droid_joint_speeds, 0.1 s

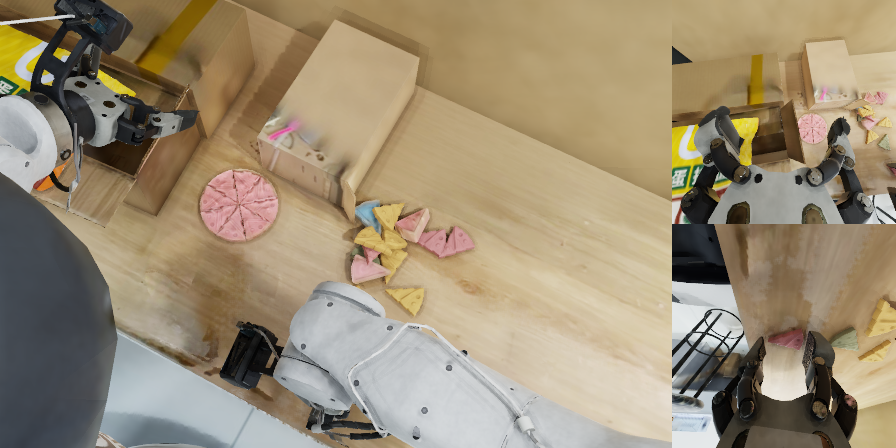R joints -7 -65 -25 -101 -27 -10 67, 296 -78 16, 0 -2 -100, 99 11 -1, 54. L joints 88 -59 -82 -126 63 17 -56, 465 253 215, 82 -10 -56, -12 -99 0, 120. Camera 154 -152 965, 33 18 -93, 48 -88 0

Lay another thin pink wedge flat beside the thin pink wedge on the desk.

[0.14, 0.04, 0.08, -0.12, 0.13, -0.03, 0.13, 0.56, 0.00, 0.00, 0.00, 0.00, 0.00, 0.00, 0.00, 0.00]
